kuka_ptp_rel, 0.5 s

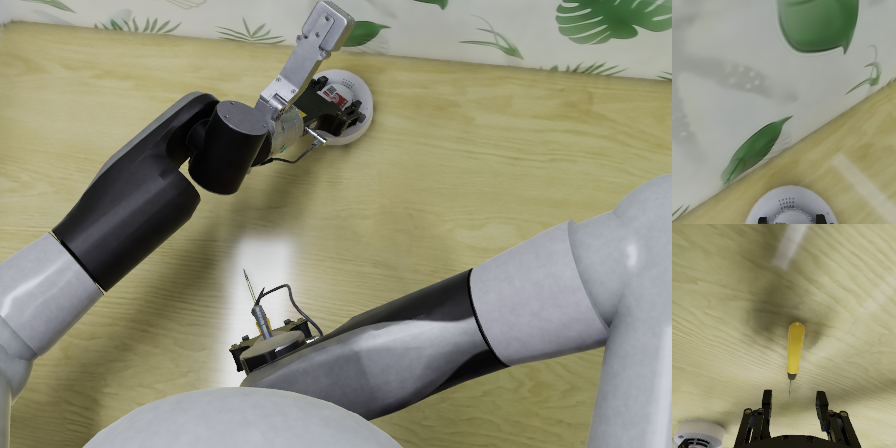R joints 98 7 -121 -116 -28 4 59, 273 55 82, 30 17 -94, -46 89 1, 43. L joints -47 17 59 -68 -53 40 9, 591 11 45, 59 -39 -71, -54 -84 1, 46. Camera 115 -36 1105, 28 3 -96, 10 -100 0

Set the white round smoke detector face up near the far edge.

R: PTP_REL {A1 -3.94, A2 -2.13, A3 -3.01, A4 4.95, A5 -2.76, A6 0.52, A7 -2.50}
R: GRIP(42.1)
L: PTP_REL {A1 0.01, A2 0.04, A3 -0.03, A4 0.07, A5 0.09, A6 -0.26, A7 -0.28}
L: GRIP(69.0)
